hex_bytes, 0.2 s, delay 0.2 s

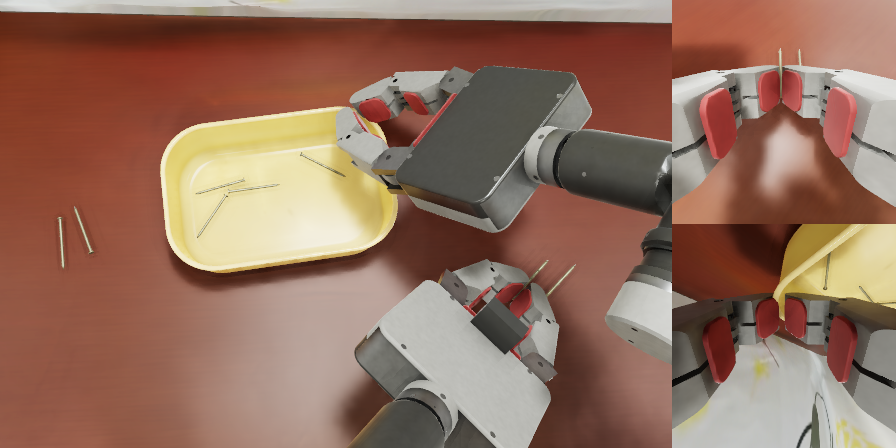R 41 712 323, -54 71 44, -63 0 -78, 9. L 221 731 133, 51 72 48, 69 0 -72, 10. Camera 769, 3 96 27, 100 -3 0

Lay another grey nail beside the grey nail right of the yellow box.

800800800800800800E9781C8198897CA83D830E76
